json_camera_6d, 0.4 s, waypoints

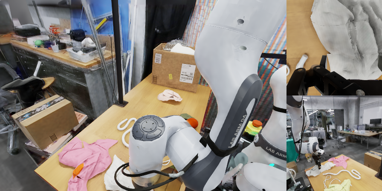R -2 350 485, -4 83 55, -52 45 -72, 87. Camera 609, 3 -84 -55
{"arm": {"position": [-0.002, 0.350, 0.485], "rotation": [0.851, 0.314, -0.422, -0.525, 0.452, -0.721], "gripper": 0.087}}

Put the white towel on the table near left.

{"arm": {"position": [-0.001, 0.327, 0.471], "rotation": [0.852, 0.313, -0.420, -0.523, 0.453, -0.722], "gripper": 0.088}}
